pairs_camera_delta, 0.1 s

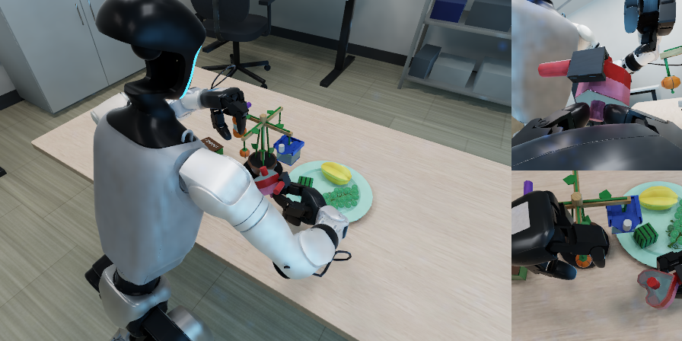R 47 57 779, -92 -36 -14, 8 -53 84, 12, tips -32 76 131, -33 94 124, -59 42 53. L -51 -89 783, 28 96 3, 65 -17 -74, 39, tips 26 60 119, 28 108 122, 54 44 49. Camera 694, 0 -73 -68

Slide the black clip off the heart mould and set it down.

R: position x=-2 y=+1 z=-1 rotation rx=-0.1 ry=-0.6 rz=+0.6 grip=-12 thumb thumb_x=+0 thumb_y=+0 thumb_z=+0 index index_x=+0 index_y=+0 index_z=+0 | L: position x=+27 y=+20 z=-12 rotation rx=+6.4 ry=+8.5 rz=+3.3 grip=-3 thumb thumb_x=+0 thumb_y=+0 thumb_z=+0 index index_x=+0 index_y=+0 index_z=+0
